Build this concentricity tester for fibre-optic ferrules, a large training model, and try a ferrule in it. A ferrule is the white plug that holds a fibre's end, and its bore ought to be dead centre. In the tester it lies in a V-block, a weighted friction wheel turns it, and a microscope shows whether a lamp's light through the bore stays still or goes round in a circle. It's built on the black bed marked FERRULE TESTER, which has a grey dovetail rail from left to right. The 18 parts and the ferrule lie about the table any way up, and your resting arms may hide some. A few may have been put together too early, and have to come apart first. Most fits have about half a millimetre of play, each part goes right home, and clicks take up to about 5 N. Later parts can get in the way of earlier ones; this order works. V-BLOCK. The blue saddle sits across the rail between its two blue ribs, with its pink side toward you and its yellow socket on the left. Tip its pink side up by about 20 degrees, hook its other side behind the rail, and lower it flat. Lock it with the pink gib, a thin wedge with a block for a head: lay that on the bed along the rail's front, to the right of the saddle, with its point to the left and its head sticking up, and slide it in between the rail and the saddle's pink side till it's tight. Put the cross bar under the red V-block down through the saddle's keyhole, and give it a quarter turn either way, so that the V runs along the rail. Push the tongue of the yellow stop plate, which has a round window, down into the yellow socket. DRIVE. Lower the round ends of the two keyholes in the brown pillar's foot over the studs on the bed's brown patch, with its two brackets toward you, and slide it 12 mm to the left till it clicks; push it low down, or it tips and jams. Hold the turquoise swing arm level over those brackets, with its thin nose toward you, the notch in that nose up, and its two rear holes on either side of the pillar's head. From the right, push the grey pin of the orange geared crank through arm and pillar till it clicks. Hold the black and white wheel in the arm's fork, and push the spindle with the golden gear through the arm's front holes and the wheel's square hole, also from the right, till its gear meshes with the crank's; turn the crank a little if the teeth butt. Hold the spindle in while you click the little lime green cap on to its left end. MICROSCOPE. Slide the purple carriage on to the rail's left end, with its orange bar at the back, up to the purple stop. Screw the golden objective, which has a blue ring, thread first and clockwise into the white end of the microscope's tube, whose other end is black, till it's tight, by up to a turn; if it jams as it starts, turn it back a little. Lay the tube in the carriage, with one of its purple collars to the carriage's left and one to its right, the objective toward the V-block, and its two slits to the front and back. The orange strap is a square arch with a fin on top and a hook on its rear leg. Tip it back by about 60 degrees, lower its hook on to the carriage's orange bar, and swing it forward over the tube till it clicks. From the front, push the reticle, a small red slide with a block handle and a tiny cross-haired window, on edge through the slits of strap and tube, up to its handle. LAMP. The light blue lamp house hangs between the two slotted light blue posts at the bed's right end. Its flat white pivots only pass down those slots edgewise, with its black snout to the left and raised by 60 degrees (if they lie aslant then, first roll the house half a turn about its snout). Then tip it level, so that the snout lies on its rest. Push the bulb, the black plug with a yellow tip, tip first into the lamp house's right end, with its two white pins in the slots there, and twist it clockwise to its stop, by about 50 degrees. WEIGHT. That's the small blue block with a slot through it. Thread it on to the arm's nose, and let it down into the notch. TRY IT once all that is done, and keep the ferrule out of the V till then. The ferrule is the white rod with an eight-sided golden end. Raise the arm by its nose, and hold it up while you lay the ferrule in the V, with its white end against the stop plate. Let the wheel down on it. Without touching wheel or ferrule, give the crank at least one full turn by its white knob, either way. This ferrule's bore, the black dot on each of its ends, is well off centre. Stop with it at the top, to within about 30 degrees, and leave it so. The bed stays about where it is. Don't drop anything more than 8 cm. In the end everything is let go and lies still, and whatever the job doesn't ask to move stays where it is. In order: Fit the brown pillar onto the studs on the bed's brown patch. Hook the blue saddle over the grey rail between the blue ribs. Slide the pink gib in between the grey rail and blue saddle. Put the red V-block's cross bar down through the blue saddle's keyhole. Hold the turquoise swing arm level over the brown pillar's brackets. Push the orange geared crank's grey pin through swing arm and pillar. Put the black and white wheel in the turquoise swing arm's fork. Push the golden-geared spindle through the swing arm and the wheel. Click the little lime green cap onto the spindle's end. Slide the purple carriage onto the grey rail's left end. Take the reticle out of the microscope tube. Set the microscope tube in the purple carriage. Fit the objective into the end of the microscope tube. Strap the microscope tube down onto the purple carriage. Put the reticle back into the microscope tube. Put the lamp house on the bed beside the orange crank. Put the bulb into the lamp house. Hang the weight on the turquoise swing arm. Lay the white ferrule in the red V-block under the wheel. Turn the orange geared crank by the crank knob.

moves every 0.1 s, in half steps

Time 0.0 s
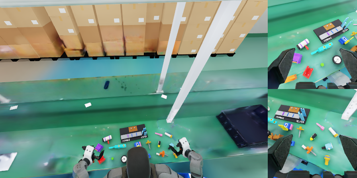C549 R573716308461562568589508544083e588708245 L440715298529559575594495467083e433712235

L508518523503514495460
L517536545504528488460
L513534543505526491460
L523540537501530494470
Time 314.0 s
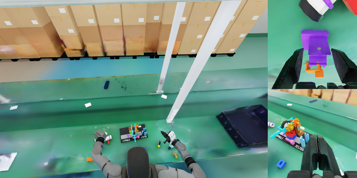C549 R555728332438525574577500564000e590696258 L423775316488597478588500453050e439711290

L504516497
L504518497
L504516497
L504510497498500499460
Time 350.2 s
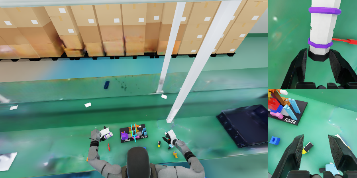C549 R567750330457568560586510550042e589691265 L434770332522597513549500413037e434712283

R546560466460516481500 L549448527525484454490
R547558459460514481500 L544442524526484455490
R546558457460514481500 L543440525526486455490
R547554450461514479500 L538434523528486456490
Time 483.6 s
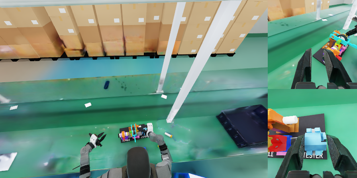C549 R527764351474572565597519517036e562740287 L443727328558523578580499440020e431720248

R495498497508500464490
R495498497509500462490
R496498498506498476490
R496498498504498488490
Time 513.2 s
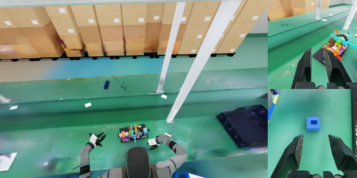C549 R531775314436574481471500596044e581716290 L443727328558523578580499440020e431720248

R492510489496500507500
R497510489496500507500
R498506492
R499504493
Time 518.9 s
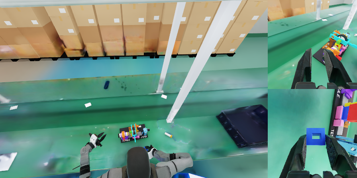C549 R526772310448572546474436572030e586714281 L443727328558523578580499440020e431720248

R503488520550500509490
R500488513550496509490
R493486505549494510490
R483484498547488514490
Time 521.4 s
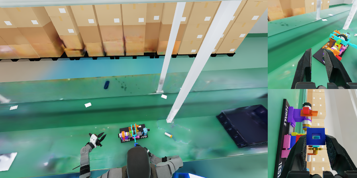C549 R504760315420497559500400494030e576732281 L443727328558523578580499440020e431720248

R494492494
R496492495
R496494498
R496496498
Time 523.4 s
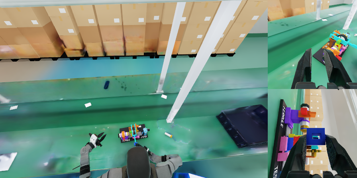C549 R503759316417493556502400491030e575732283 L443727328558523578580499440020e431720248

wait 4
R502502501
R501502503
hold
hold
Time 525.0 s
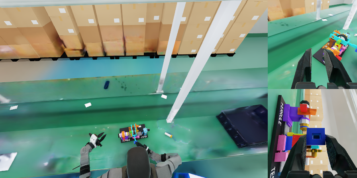C549 R502759320417493556502400491030e574732285 L443727328558523578580499440020e431720248

R499500511
R499500511
R498500512
R499502515
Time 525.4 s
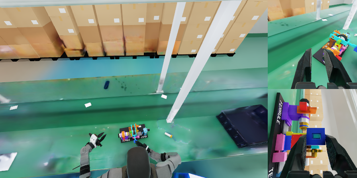C549 R502759321417493556502400491030e574732286 L443727328558523578580499440020e431720248

R499500515
R499500511
R497500514
R498500517
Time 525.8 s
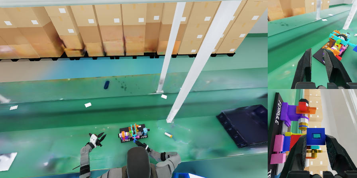C549 R502759322417492555503401491030e574732286 L443727328558523578580499440020e431720248

R498500521
R500500500500500500490
R500500500
hold
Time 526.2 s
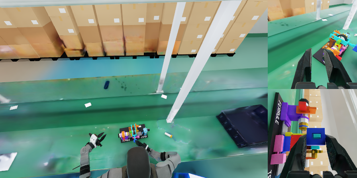C549 R502759322417492555504400491030e573732287 L443727328558523578580499440020e431720248

hold
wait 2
R502502501499500497490
R504504500497500496490
R503504499
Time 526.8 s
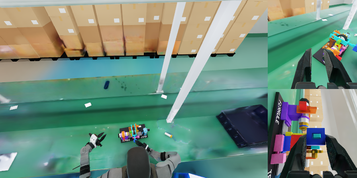C549 R502759322417493555503400491030e573731287 L443727328558523578580499440020e431720248

R504504500
R502502505
R501502510
R501500512
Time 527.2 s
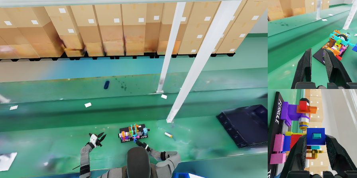C549 R502759323416493554502400491030e573731287 L443727328558523578580499440020e431720248

R500500513
R500500513
R500500513
R500500513
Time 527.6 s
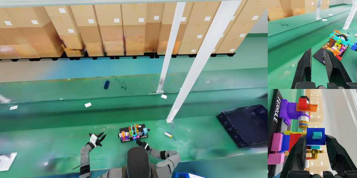C549 R501759325416494554502400491030e573731288 L443727328558523578580499440020e431720248

R499500515
R499500515
R500500513
R500500513
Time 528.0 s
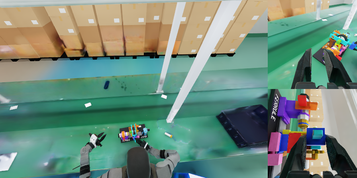C549 R501759327416494554502400491030e572731289 L443727328558523578580499440020e431720248

R499500515
R499500518
R499500518
R499500515
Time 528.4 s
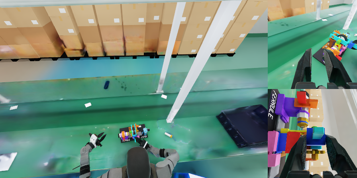C549 R501758329416493554502400491030e571731290 L443727328558523578580499440020e431720248

R501500512
R502500508
R502498505
R502498505
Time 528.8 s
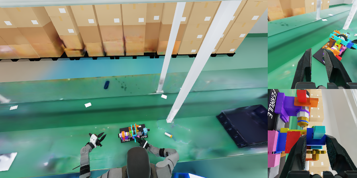C549 R500758330416494554502400492030e571730291 L443727328558523578580499440020e431720248

R503498504
R503498504
R503498504
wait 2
R500504500
R500510500
R498510499
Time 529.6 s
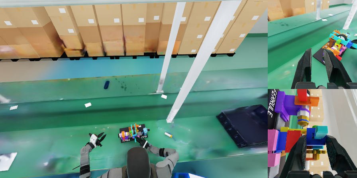C549 R501759331417494555502400491030e571731291 L443727328558523578580499440020e431720248

R497506496
R498506495
R500504496
R499504497
R499504497
R499504497
R499504497
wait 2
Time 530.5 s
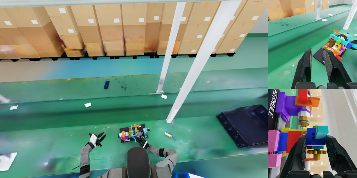C549 R500759330417493555502400492030e571731291 L443727328558523578580499440020e431720248

hold
R500502500501500498514
R500502500501500498511
R500502500500500500510
hold
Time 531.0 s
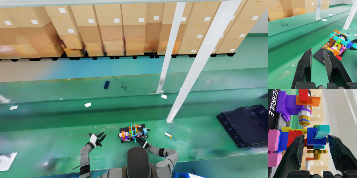C549 R501760331417494555502400491040e570731291 L443727328558523578580499440020e431720248

hold
hold
hold
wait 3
R511500492498500499500 L503504490503506515481
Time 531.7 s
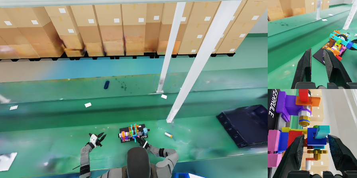C549 R501760331417494555502400491040e571731290 L443728327558523578580500440014e431720248

R523500487496500498500 L508508481505512528481
R528498481 L510530473505516541493
R529498479 L512546473501516544500
R531498485498502499500 L512566473495514543500
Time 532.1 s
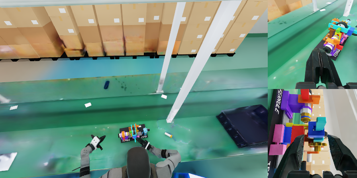C549 R506760328417496556501400494040e574729289 L444733323558535574574517434000e431719245

R535496494498504495500 L514578474491512538500
R530494498498504495500 L512572477491510529500
R532492508495506493500 L515572476492508528500
R534490516491510491500 L519576474490508527500
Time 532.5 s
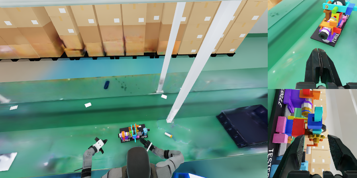C549 R512759328419500558497400495040e578725287 L446745319554549568566526429000e432720243

R541488522492512489500 L522580471490508527500
R543484525491514486500 L529580472493510526500
R548482528491516484500 L534580471495510527500
R548480528488518484500 L538576471496512528500
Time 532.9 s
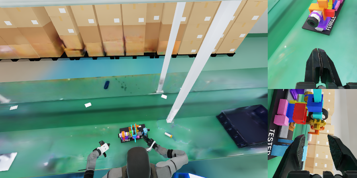C549 R520757332424510564487401501040e583718285 L450759314548560564558532425000e434721240

R557478533485522481500 L546570475504516531500
R565474535483524477500 L554564479510518533500
R549480527489518483500 L543546484508514523500e515522490
R546482525486520483500 L540532494514516521500e514522494
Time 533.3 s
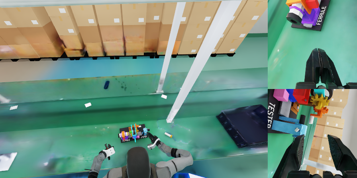C549 R530754337435525571476404512040e586709283 L457768312543565563546545423000e435724239

R553486528484524480500 L537522506521516525500
R570484538481530476500 L541516517529520527500
R570488540478532477500 L540512524531520526500
R570494542477534479500 L536514531532522524500
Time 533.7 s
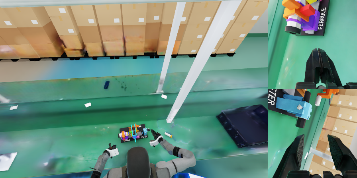C549 R541752343451541577467410527040e587703282 L462769316540559570530564429000e437728241

R571498545477536479500 L530518532531522523500
R570504547477538483500 L533526531527524521500
R573506550477540483500 L536530531526526519500
R571510550477540488500 L536532522519524515500
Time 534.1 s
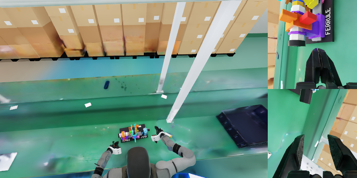C549 R551753350472557578466419547040e586701283 L466772324542551575512579440000e438733247

R566512547477540492500 L535532512512522511500
R562516540474540497500 L528526506505516507500
R558516536473540499500 L523520508503512504500
R553518528473540504500 L516514513502506501500
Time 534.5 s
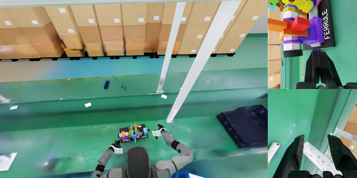C549 R559758355489570571476429566040e584703288 L469775327545550574503582443000e439735251

R549518522472538505500 L512508520
R547520514473538508500 L509506521
R543520509472536510500 L510504519
R541522499471536512500 L509506516
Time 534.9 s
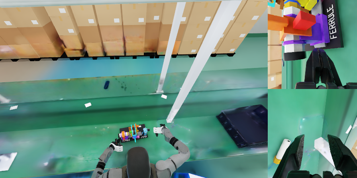C549 R565764356499582558494442582040e582705292 L469776331545549575503583444000e440736255

R540520494472534514500 L510504519
R543520484473534517500 L510504510
R543520480473532517500 L511504501
R545522472473532520500 L511504497
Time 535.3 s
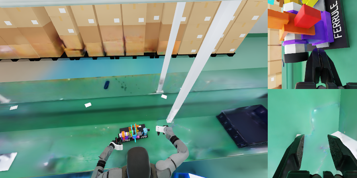C549 R572769352501591542515459590040e581706293 L469776333545550574502583444000e440737257

R550524466475534521500 L513502498
R558520461480534521500 L513502498
R560510464484532517500 L513500498
R557504469488526514500 L510498499
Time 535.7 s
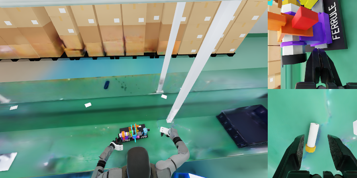C549 R581774344497596528534474590040e582708291 L470776333546550574503582443000e440737257

R548498478494520511500 L506498501
R543496484499516506500 L506498501
R536492488502514505500
R530492491501512503500
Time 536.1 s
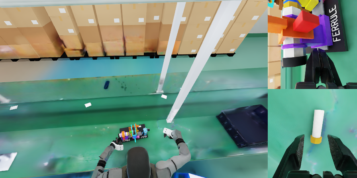C549 R586775340495597526542479588040e584708289 L471776333546549574503582443000e440737257

R528490495501512503500
R524492497502510501500
R525492495502508501500
R524492497502508501500
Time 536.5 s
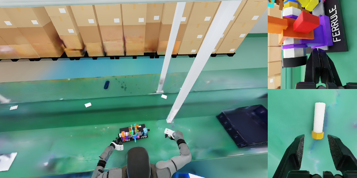C549 R588775338495597525545480587040e584707288 L471776333547549574503582443000e440737257

R524490497502508501500
R522492496502508501500
R520490497502508501500
R517490502503506499500
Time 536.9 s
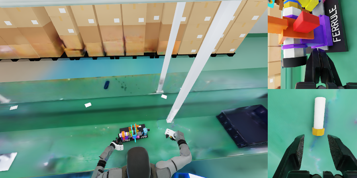C549 R590776337494597525547480586040e585707287 L471776333546549574503582443000e440737257

R514490503
R512490502
R512490502
R512492502
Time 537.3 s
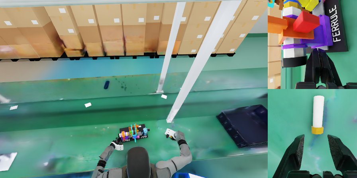C549 R590775338495597526548480586040e585707287 L471776333546549574503582443000e440737257

R510494503
R506496501
R504498502
hold
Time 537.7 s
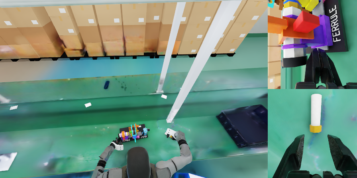C549 R592774338496596526549479585040e585707287 L471776333546549574503582443000e440737257

hold
hold
hold
L506500501
L512502502501502498500
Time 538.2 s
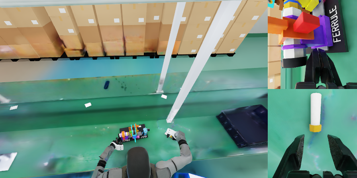C549 R592774338496596526549479585040e585707287 L471776333547549574503582443000e440737257

L514502503
L512500504
L515496501502504496500
L519492499503506495500
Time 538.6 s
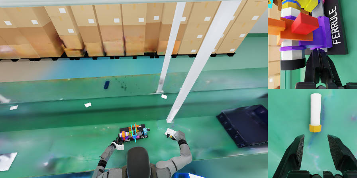C549 R592774338495596526549479585040e585707287 L472777334546549574503582443000e441738258

L522490498503508495500
L524488497503508495500
L524490497503508495500
L523488499503508495500
L516492500502506496500
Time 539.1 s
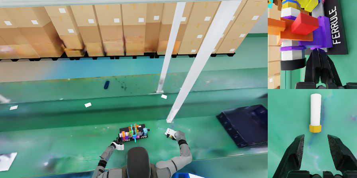C549 R592774338495596526549479585040e585707287 L472777334546550574503582443000e441738258

L507496499501504498500
L503498499
L498496499
L494496499
L494496499
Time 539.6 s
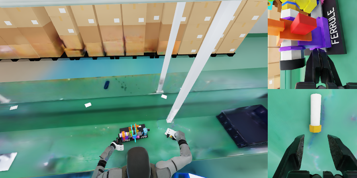C549 R592774338495596526549479585040e585707287 L472777333548549573502582443000e441737258

L489494499
L488492498
L487490495
L488490493
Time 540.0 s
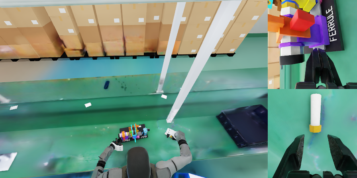C549 R592774338495596526549479585040e585707287 L470777332548550572502582443000e440737257

L492488498
L495490502
L496492503
L496494503
L496494503
L496494503
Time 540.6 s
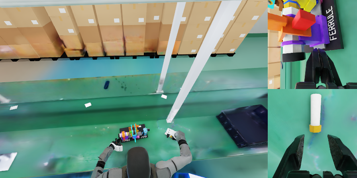C549 R592774338495596526549479585040e585707287 L470776331548549573502582443000e439736256

L496494503
L499496502
hold
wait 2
R499508502501500503500
